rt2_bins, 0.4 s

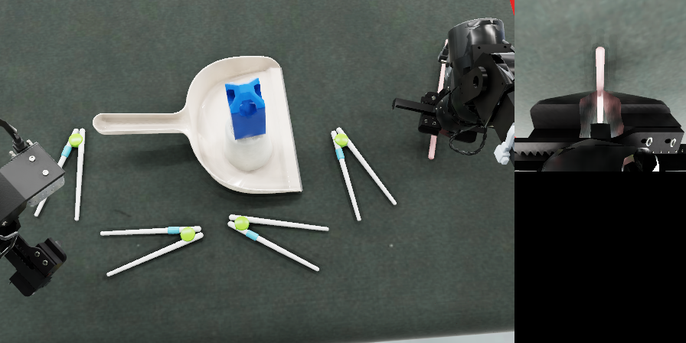R 559 -288 20, 23 -9 -97, 32 95 -1, 7. L 419 274 154, 30 -14 -94, 75 65 14, 84. Camera 264 18 707, 33 -3 -94, -8 -100 0

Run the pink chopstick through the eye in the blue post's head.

0 129 134 147 123 120 175 255 128 128 128 128 128 128 0
